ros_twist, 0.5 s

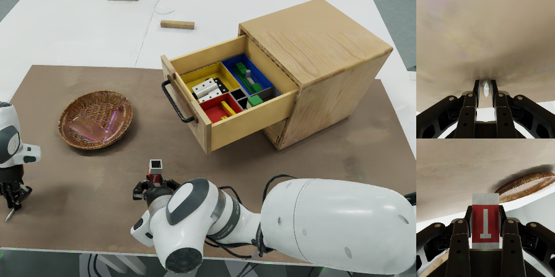R 359 173 126, 75 37 -55, -24 92 29, 32. L 303 629 17, -48 16 -86, -31 -95 0, 20. Camera -2 -3 862, 57 3 -82, 5 -100 0

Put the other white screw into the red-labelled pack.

right_twist: {linear: {x: 0.000, y: 0.000, z: 0.000}, angular: {x: 0.00, y: 0.00, z: 0.00}}
right_gripper: {position: 0.021}
left_twist: {linear: {x: -0.001, y: -0.002, z: 0.029}, angular: {x: -0.01, y: 0.00, z: 0.00}}
left_gripper: {position: 0.001}
